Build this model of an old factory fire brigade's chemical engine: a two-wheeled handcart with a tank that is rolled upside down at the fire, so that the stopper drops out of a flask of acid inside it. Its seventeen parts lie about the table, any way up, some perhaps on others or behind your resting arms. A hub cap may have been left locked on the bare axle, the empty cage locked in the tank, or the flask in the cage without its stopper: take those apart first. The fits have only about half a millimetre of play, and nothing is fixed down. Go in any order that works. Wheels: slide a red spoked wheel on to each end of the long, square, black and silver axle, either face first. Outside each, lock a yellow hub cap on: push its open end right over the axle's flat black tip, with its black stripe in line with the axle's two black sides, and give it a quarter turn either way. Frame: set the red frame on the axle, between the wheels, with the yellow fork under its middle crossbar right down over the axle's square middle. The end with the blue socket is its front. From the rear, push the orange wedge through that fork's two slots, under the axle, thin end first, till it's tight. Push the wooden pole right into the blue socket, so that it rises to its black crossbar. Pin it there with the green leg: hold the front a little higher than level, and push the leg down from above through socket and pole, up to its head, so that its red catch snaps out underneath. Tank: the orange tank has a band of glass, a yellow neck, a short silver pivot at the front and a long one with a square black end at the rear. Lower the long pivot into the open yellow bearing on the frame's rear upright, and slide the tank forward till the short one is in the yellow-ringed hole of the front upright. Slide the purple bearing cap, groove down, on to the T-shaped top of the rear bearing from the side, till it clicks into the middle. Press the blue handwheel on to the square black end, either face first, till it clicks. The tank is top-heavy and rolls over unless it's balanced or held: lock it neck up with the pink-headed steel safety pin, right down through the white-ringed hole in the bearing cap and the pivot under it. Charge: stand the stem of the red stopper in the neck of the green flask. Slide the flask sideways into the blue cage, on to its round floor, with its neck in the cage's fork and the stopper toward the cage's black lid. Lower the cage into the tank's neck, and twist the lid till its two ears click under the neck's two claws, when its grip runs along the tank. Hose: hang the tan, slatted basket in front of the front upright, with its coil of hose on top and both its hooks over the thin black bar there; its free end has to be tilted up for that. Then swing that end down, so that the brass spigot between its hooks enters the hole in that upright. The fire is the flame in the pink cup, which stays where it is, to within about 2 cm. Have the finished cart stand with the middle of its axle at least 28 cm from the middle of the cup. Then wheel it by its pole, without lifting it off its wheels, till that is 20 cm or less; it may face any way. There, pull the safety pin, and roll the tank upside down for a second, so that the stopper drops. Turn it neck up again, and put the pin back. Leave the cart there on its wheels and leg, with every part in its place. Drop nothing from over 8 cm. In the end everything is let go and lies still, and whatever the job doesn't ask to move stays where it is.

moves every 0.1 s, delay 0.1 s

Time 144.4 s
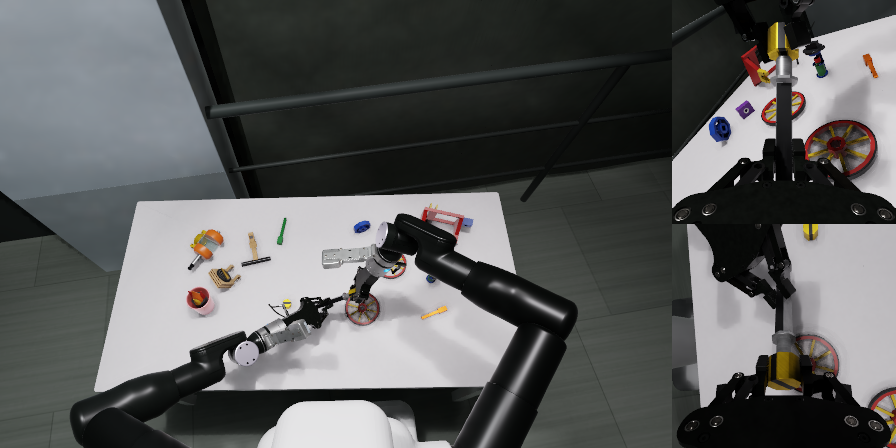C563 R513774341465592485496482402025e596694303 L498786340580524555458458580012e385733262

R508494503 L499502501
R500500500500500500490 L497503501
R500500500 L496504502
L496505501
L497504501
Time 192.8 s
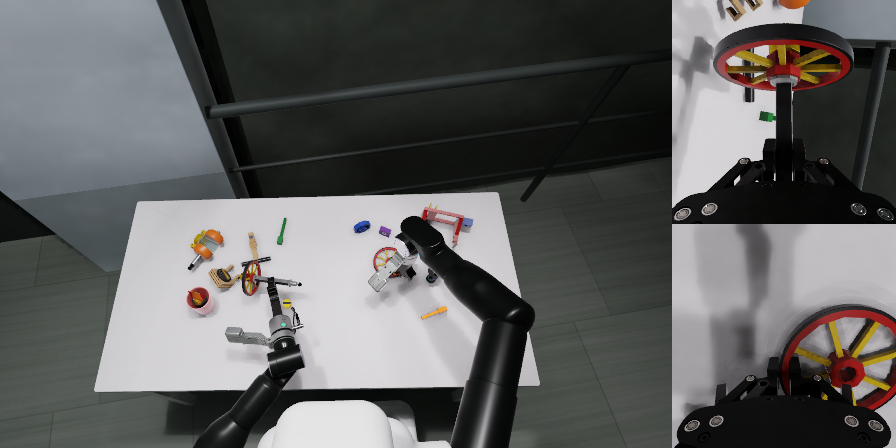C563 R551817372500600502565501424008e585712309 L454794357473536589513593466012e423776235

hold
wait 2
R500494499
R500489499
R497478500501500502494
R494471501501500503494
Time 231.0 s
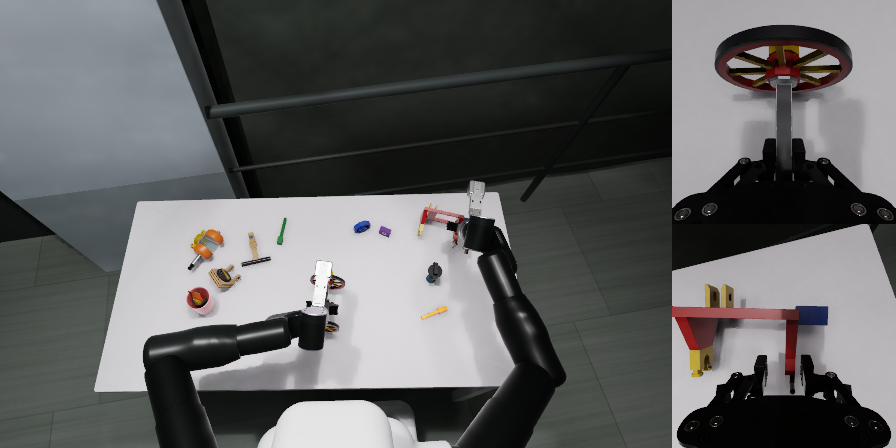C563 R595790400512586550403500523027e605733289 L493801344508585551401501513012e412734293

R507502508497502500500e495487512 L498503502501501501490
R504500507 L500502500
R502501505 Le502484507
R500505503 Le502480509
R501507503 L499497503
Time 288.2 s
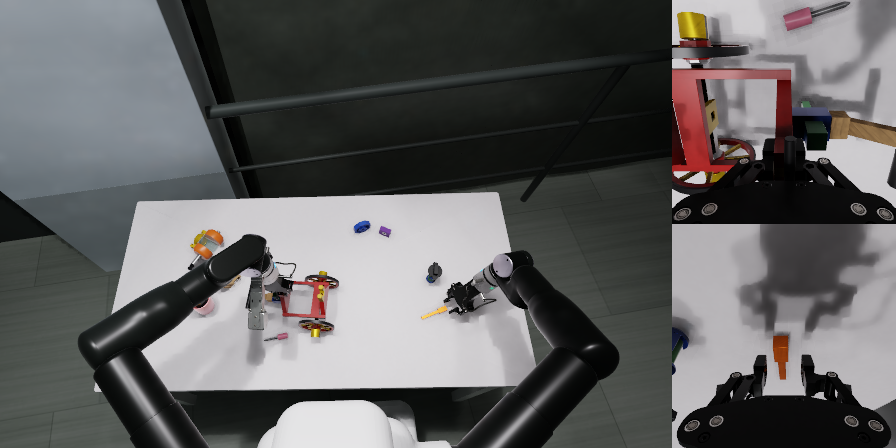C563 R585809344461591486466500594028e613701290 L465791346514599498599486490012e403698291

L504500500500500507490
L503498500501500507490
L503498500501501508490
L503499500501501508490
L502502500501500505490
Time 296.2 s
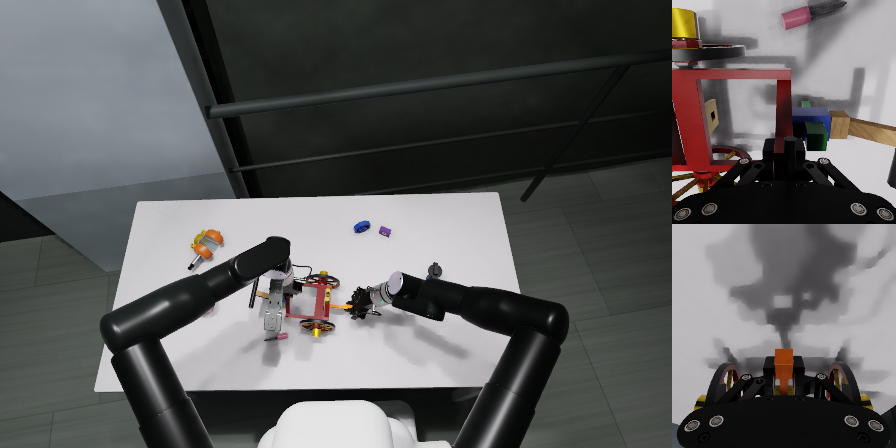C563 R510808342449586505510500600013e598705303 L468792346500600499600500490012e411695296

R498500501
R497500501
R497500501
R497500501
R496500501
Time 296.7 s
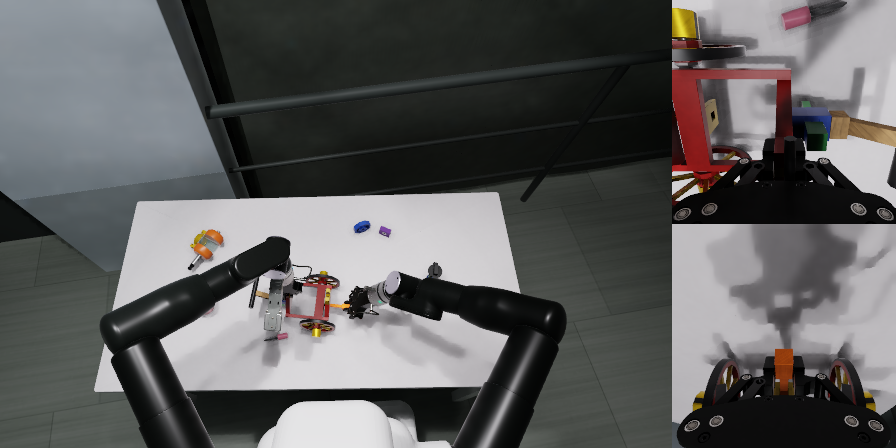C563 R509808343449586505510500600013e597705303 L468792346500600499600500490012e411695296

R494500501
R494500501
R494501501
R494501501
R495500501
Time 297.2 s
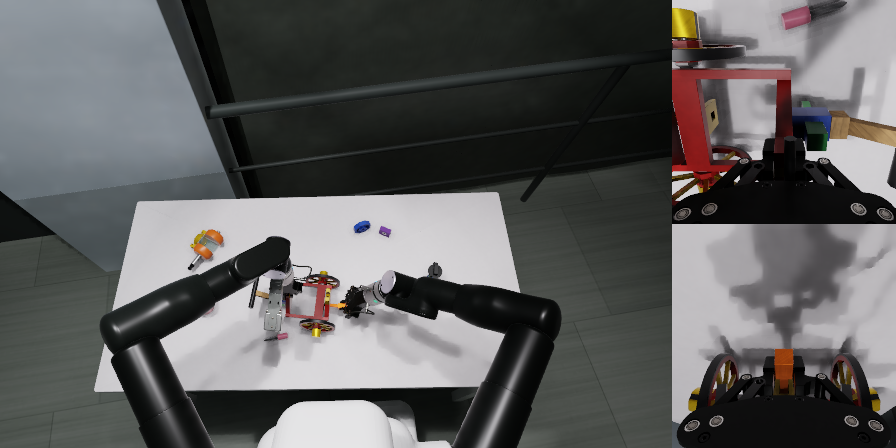C563 R506808343449586505510500600014e595706305 L468792346500600499600500490012e411695296

R495500501
R493500501
R494500501
R494500501
R493500501
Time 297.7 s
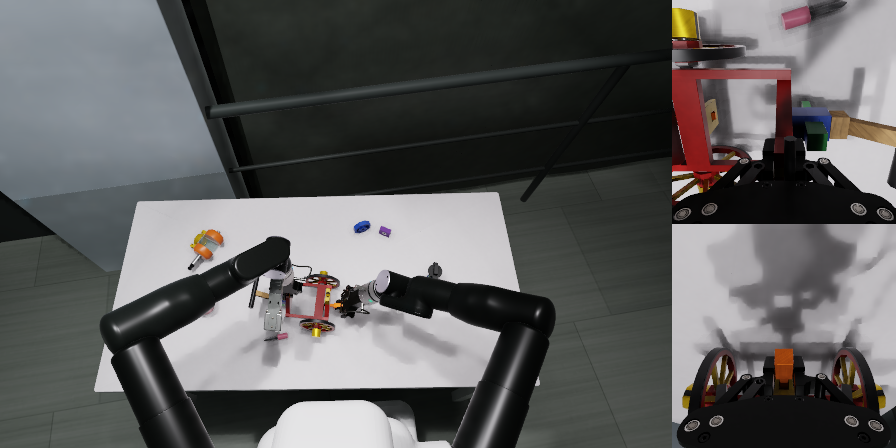C563 R503808343449586505510500600014e593706306 L468792346500600499600500490012e411695296

R493500501
R494500501
R493500501
R494500501
R493500501
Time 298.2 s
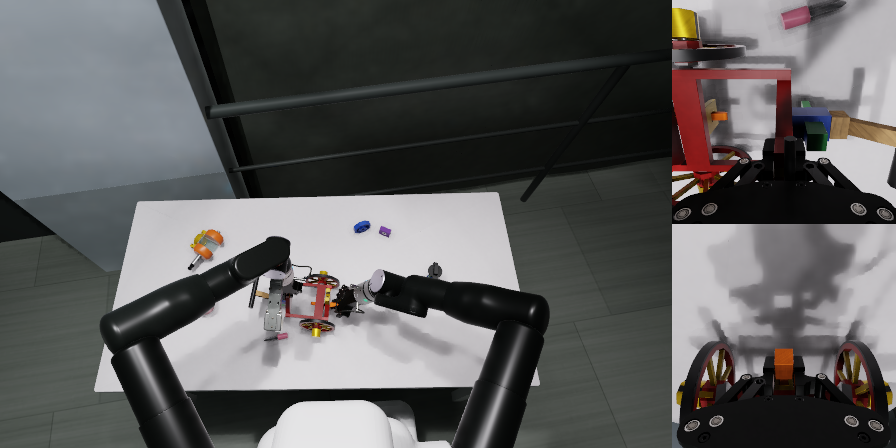C563 R500808344449586505510500600014e590707307 L468792346500600499600500490012e411695296

R493500501
R493500500
R492500500 L503501499
R490499500 L503501499
R490499500 L504501498
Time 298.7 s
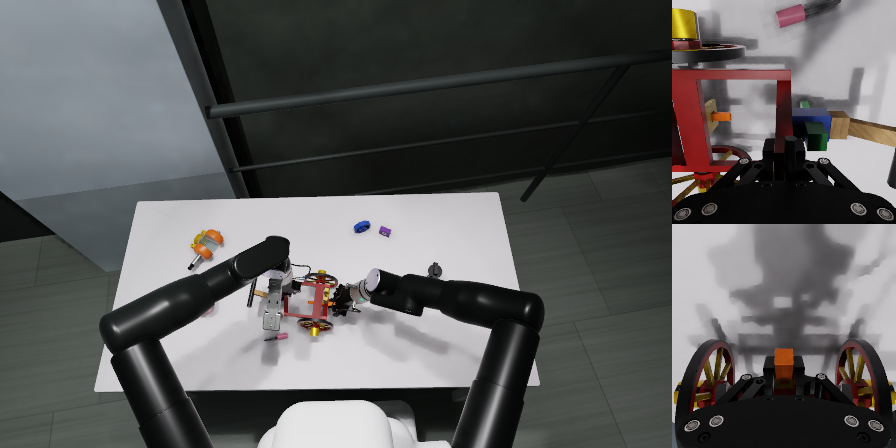C563 R497808344450586505510500599013e589707308 L466792347498600500600502491012e411695296

R500500500 L505501497
R500500500 L506501497
L506501497
L506501497
L506501497
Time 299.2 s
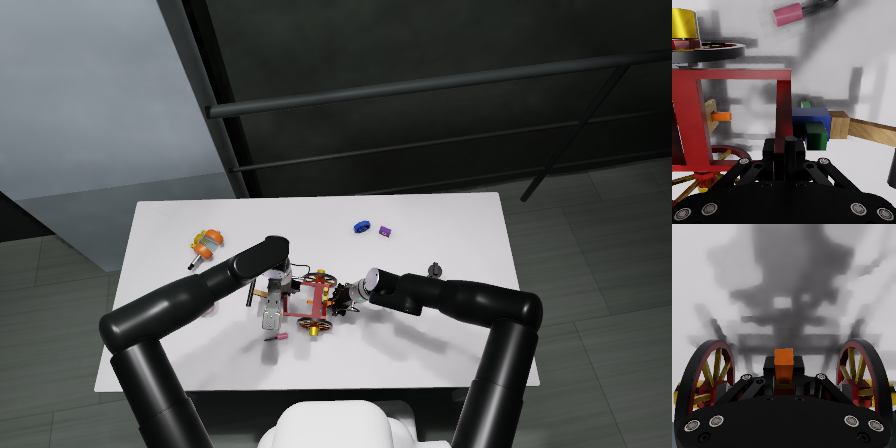C563 R497808345449586505510500599013e588707308 L466792347498600500600502491012e410695296

L503501498
L500501500
L499501500
L500501500500500498514
L501500500500500498509
L502500499500500499507
L504499499
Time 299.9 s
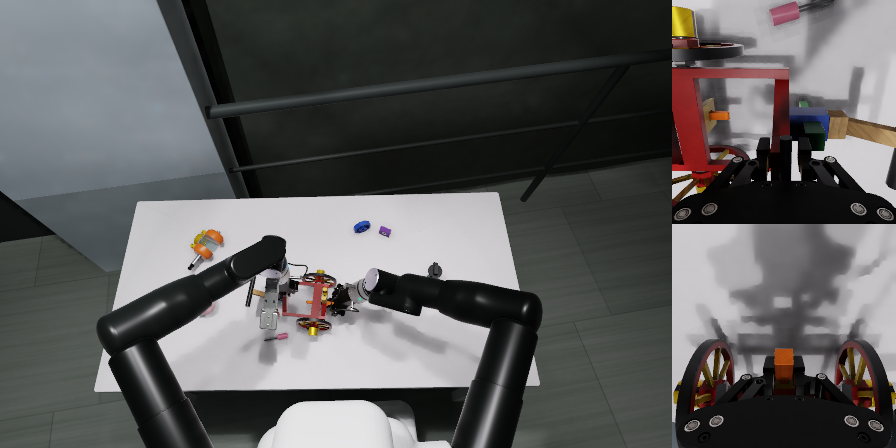C563 R497808344449586505510500599014e588707308 L465792347499600500600500491020e409695296

L503499499
L503499499
L503499499
L502499500
hold
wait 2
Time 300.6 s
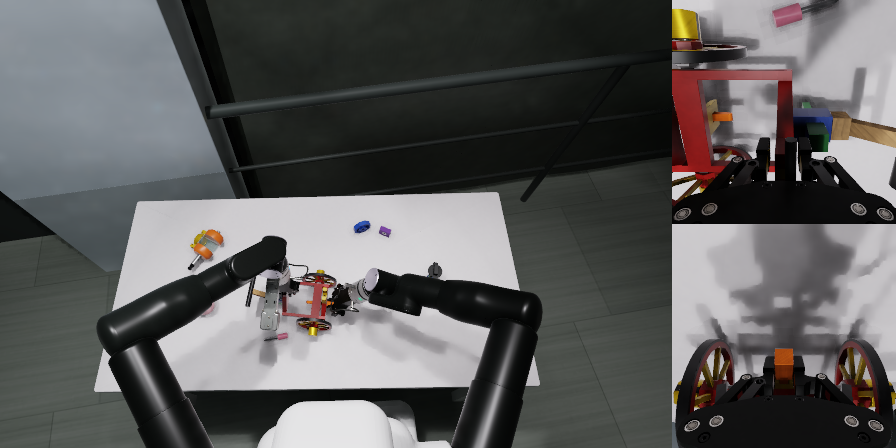C563 R497808344449586505510500599014e588707308 L466792347500600500600500490020e409695295

hold
L499495500
L498489500
L498477501
L499469502
L497468504502498500540
L494472505502495500540
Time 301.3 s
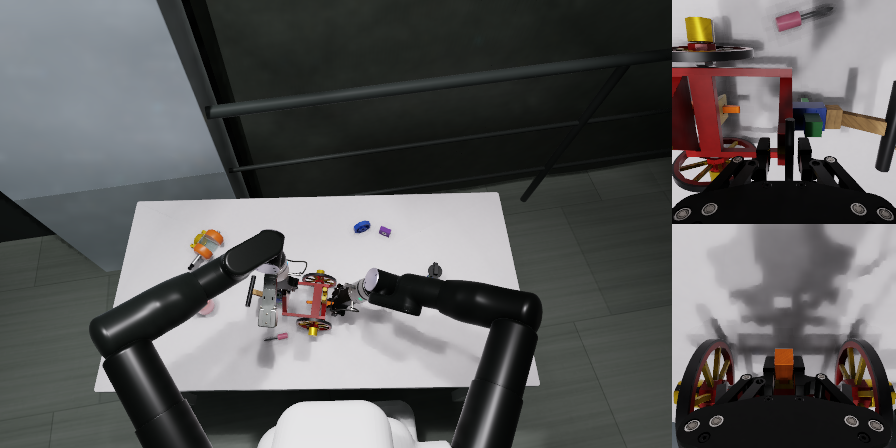C563 R497808344449586505510500599014e588707308 L466782347501600499600499492032e408690293

L488482507502489499534e496481491
L484490510502485498515e494484490
L479495510502483498506
L480497510502481497500
R500500500500500499514 L480499510502481497500
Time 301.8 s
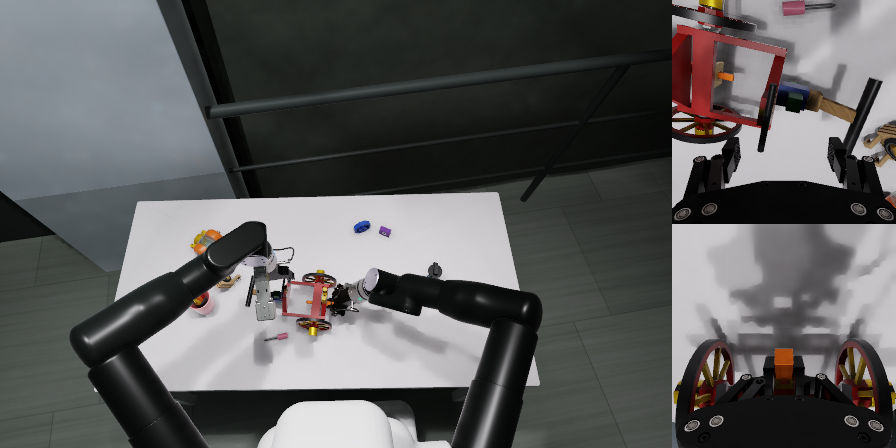C563 R497808344449586505510500599014e588707308 L459776351506600503598494519066e405685289

R500500500500500499511 L480500509501482498500
R500500500500500500508 L481500509501482498500
L480500510502481497500
L480501509502481497500
L481501508501481497500
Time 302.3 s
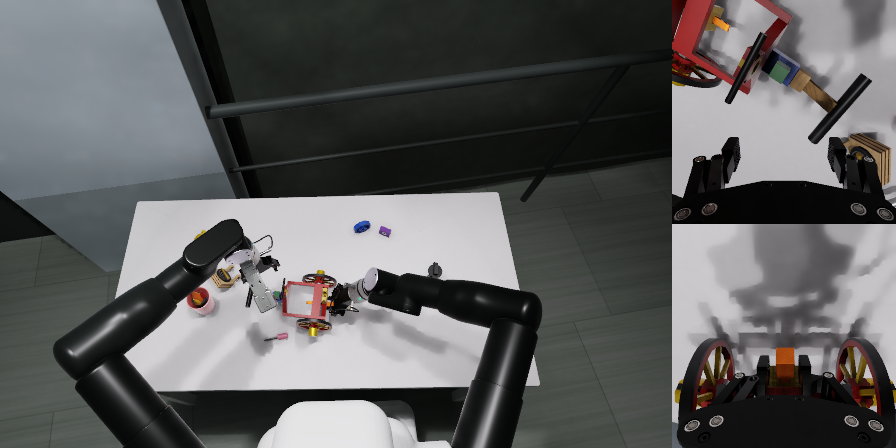C563 R497808345449586505510500599023e589708308 L450776356509599509586488550066e399686285

R499500500501500504500 L482501509501481497500
R498500500501500509500 L481502510502481497500
R500502498501500511500 L481503509502482497500
R501502498501500511500 L481503508501482497500
R502502499501500511500 L482504508501481497500
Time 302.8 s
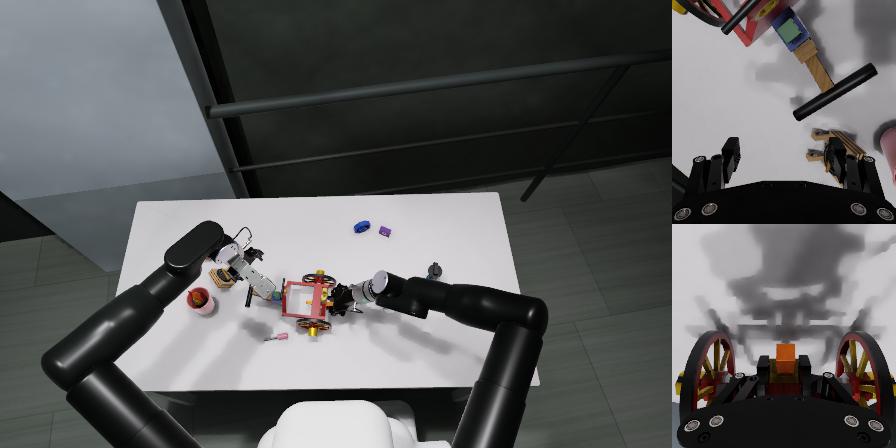C563 R495807345437577506510499600023e592710306 L441777361511598516563481575066e395688281

R502502499501500512500 L481505509501481497500
R503503500500501507500 L481506508501482497500
R503503499 L481506509501482497500
R500500500500500500477 L481506508501481497500e493512496
R501500500500500500477 L481506508502481497500e493513496
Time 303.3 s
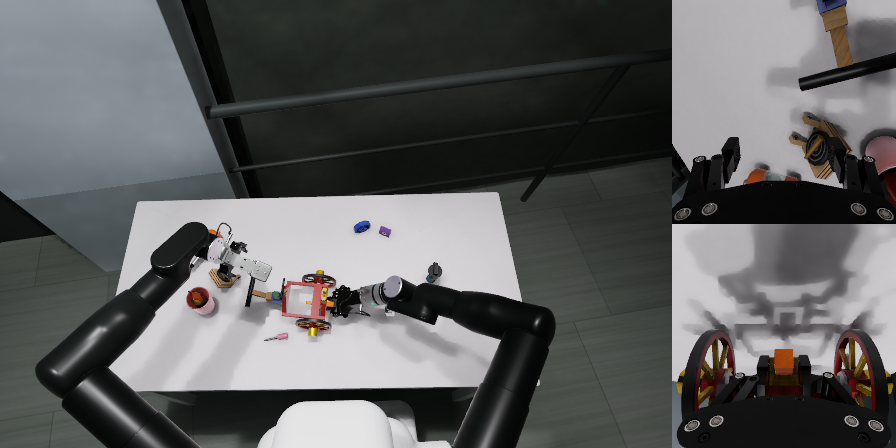C563 R496808344429570507510500600013e596714303 L432778366510597522532476592066e392691279

R501500500500500500488 L483507508501482496500
R500500500500500500488 L483507509501482496500
R500500500500500500488 L482507510502481497500
L482508508501481497500
L483508508501482497500
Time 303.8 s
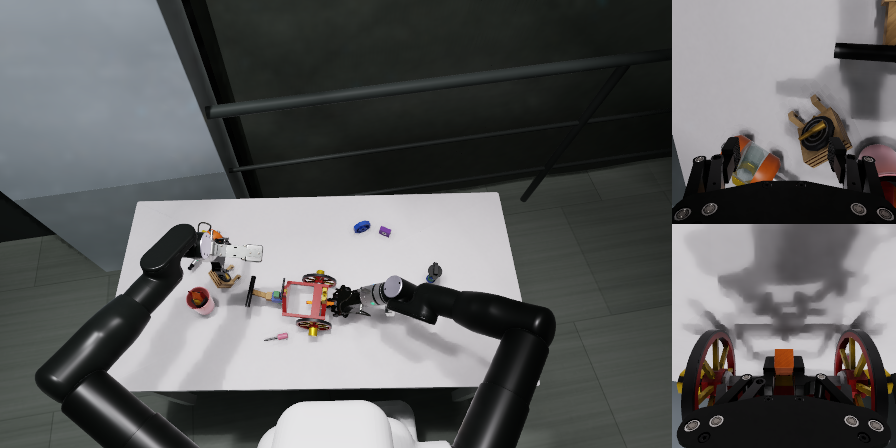C563 R496808344429570507510500599013e596714303 L423782370507596528498472596066e390696278

L482508509502482497500
L482509509501481497500
L482510509501481496500
L483510509502481497500
L483510508501482497500
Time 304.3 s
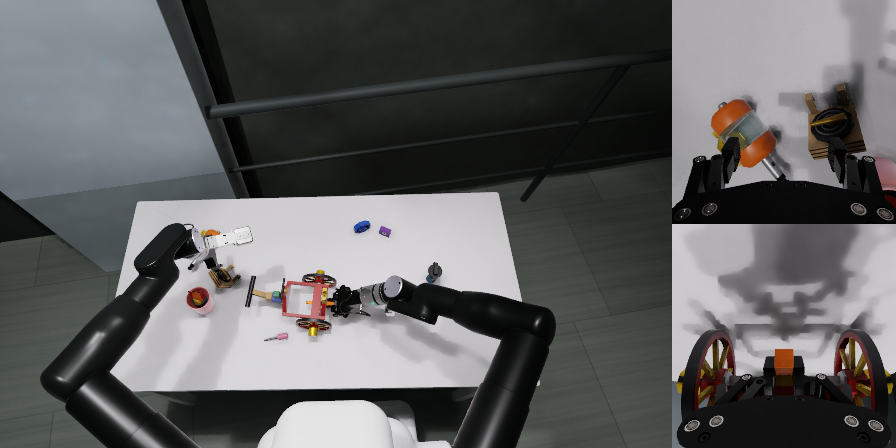C563 R496808344429570507510500599013e596714303 L413785375502594534464469588066e390701279

L483511508501482496500
L483511510502481497500e501518503
L483512509501481497500
L485513508501482496500
L484512509501482496500
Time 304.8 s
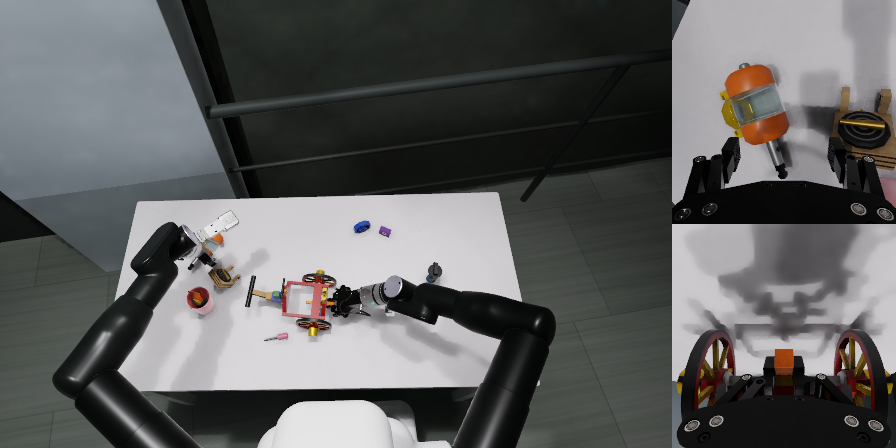C563 R496808344429570507510500599013e596714303 L404790380496593536435470569066e391707281

L484513508501482496500
L490509505501489498500
L495511503500493499500
L496511504500494499500
L495512504500494499500
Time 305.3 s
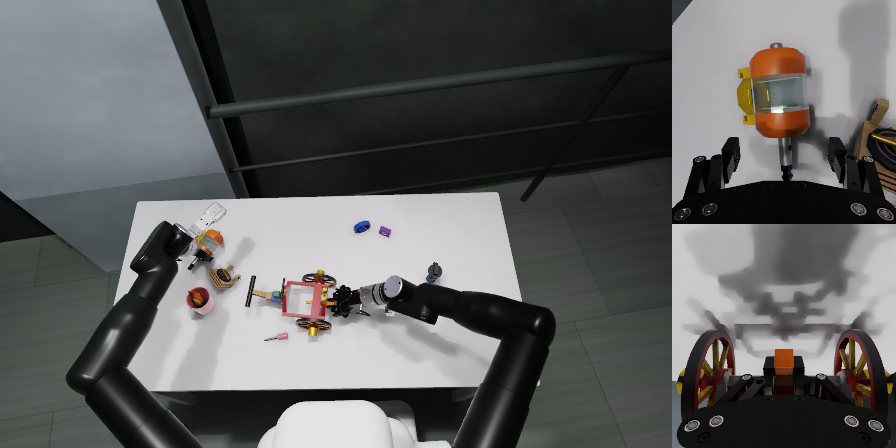C563 R496808344429570507510500599013e596714303 L399795383492593537421472554066e393712283

L495511503500495499500
L498507502
L499506501
L501507502
L501509502
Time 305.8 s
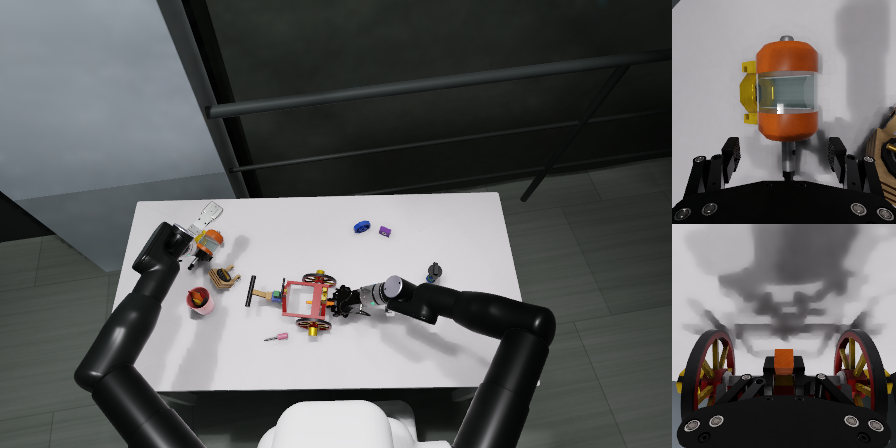C563 R496808344429570507510500599014e596714303 L397799384491593536418472550066e394715284

L501508502500499500500
L500506501
L501504500e501496502
L500502500e501495502
L499499501
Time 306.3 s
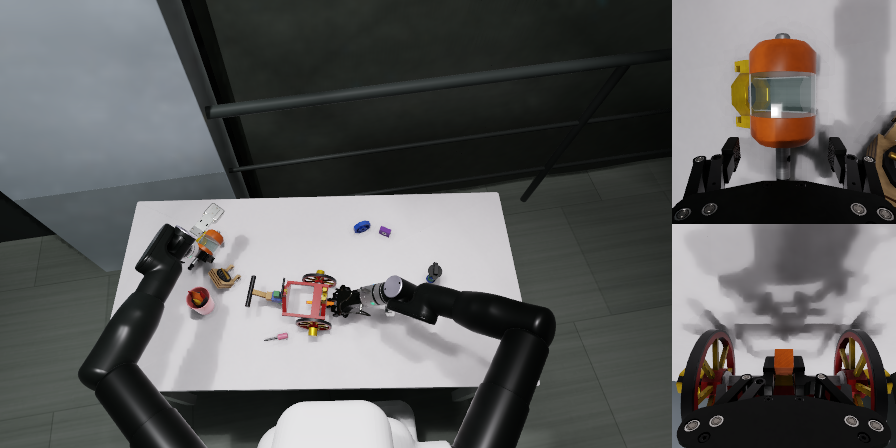C563 R496808344429570507510500599014e596714303 L397801384491593536417473549066e395716285

L500499501
L500499501
hold
L502504503
L503509504
L502515504
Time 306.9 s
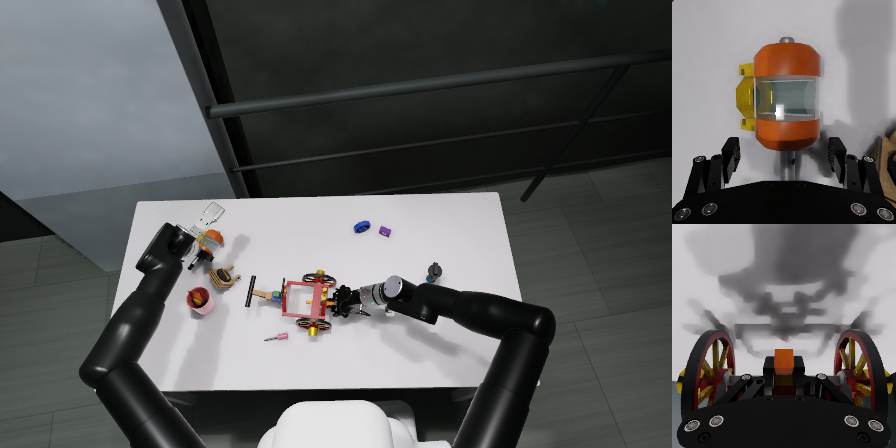C563 R496808344429570507510500599014e596714303 L398802385491593537417472549066e396716286

L500516504
L499514503
L499512502
L499510502
L499510501
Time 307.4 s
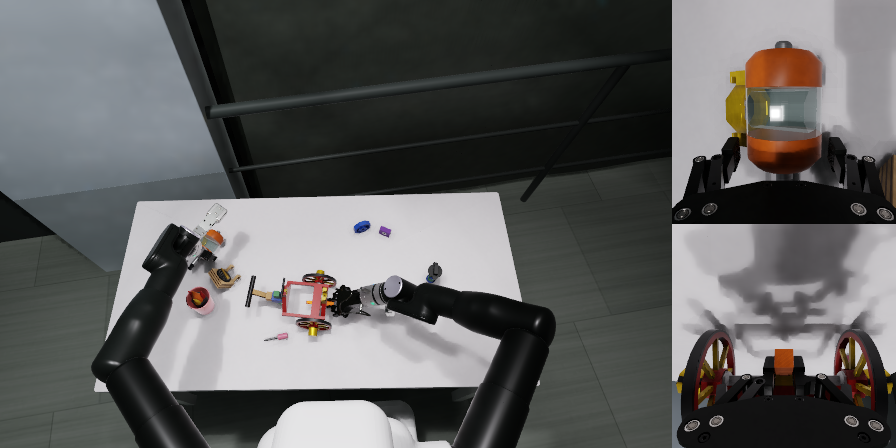C563 R496808344429570507510500599014e596714303 L397807388491593537417472549066e400718289

L499507500
L499507500
L499508501
L499508501
L499505500500501500477
